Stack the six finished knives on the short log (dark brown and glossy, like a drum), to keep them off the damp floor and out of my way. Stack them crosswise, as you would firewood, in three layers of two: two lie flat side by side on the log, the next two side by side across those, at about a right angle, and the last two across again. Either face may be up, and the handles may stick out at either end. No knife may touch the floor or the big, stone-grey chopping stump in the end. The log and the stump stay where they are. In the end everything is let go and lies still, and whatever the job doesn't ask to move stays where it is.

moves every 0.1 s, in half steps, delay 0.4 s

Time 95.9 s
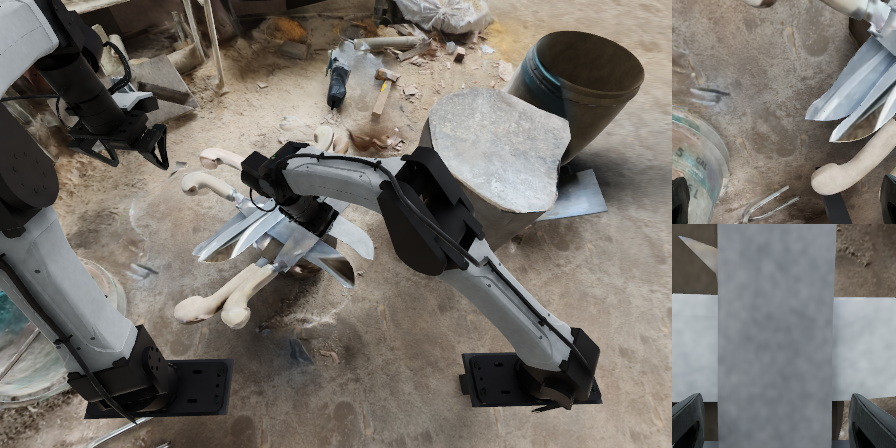C560 R494658343525593527581495441070 L412616347506600493599493489097

R510432486494502505500
R532418476494506505500
R549408467496508505500
R561418462496512505500
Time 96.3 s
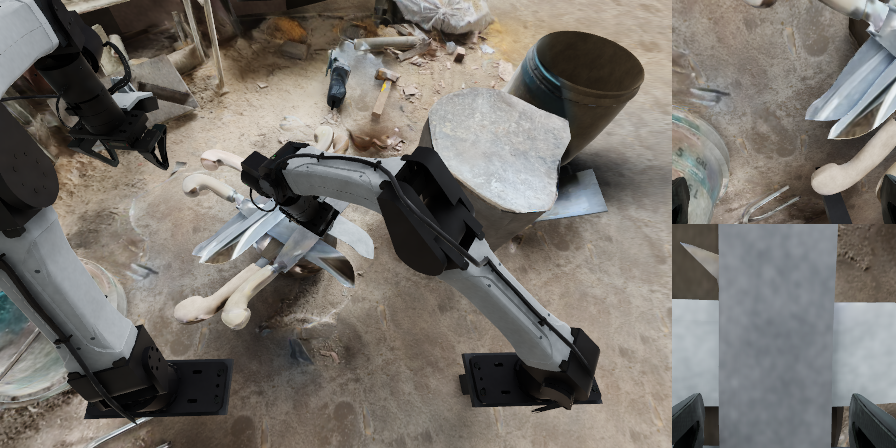C560 R495658344526593527581495441070 L412616347506600493599493489097

R567442463496514507527
R570462466498516508527
R569472470497516510514
R562470472500518513500
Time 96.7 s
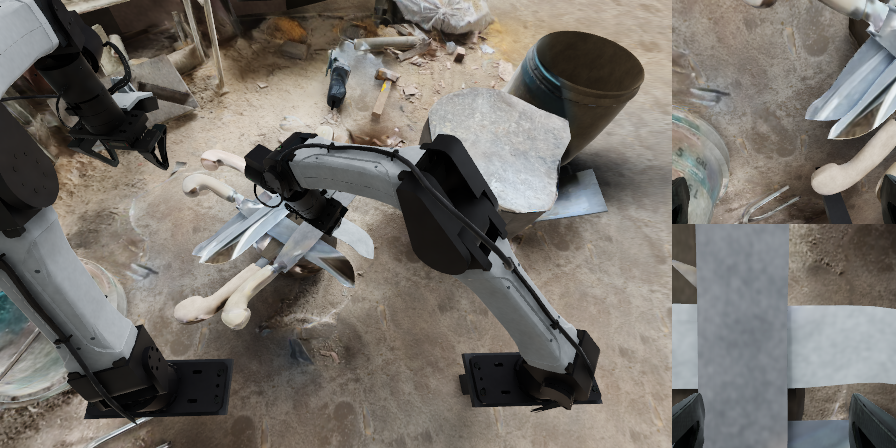C560 R499651341527593527580493441070 L412616347506600493599493489097

R557468475504518516500
R556470473504516516500
R555472468502516515500
R558476467502516513500
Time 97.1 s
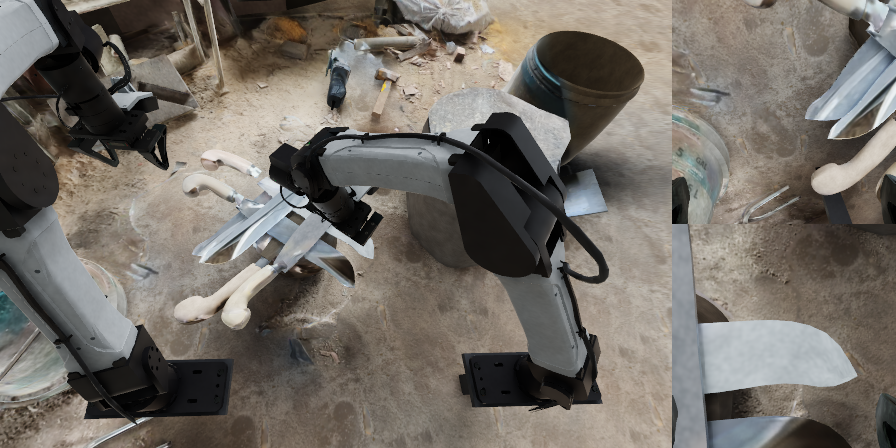C560 R514643333532592523576489436097 L412616347506600493599493489097

R556480464502516513500
R562482466500518513500
R562482472500518513500
R559482476500516513500
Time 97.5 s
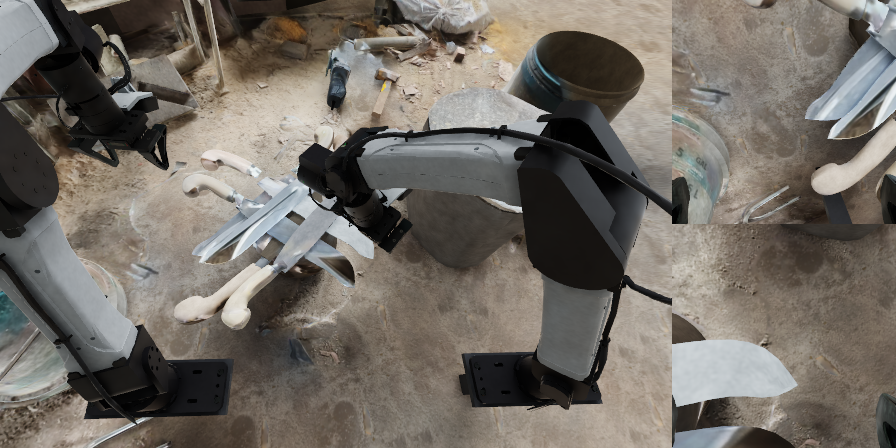C560 R525638329533592522573491432097 L412616347506600493599493489097

R539488482500512513500
R528490483500510513500
R525494486499510510500
R527496485499510510500
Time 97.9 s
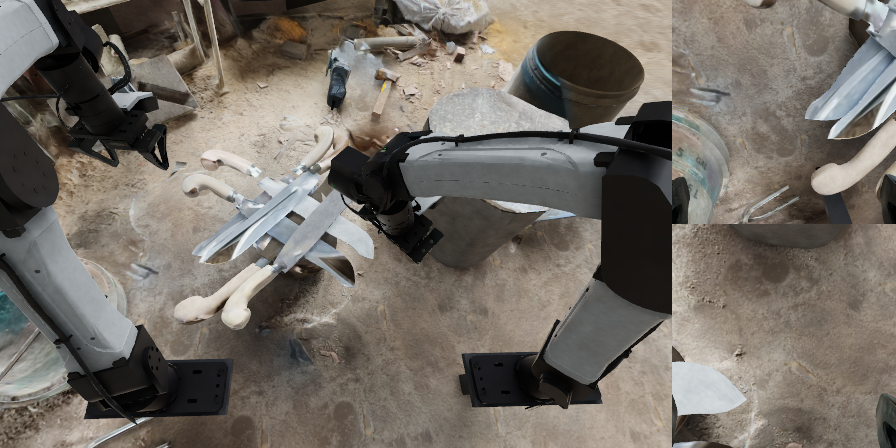C560 R539635322534592520567492426097 L412616347506600493599493489097

R525496486499508510500
R519496487499506510500
R514498489499506510500
R511498491497506510500
